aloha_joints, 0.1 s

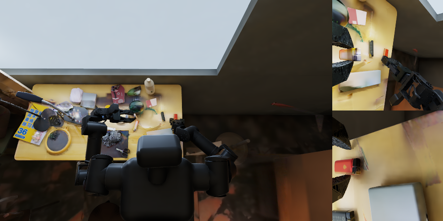R joints -14 -28 50 -94 109 -25 55, 415 -121 9, 53 -3 -85, 6 100 0, 48. L joints 4 25 6 -112 -14 19 -87, 374 173 201, 13 -77 -63, -98 -18 1, 22. Camera 7 -22 1380, 33 -1 -94, 0 -100 1
[0.076, 0.445, 0.098, -1.948, -0.238, 0.335, -1.513, 0.23, -0.250, -0.490, 0.876, -1.638, 1.897, -0.437, 0.967, 0.51]

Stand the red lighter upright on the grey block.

[0.076, 0.445, 0.098, -1.948, -0.238, 0.335, -1.513, 0.09, -0.250, -0.483, 0.880, -1.621, 1.904, -0.433, 0.958, 0.51]
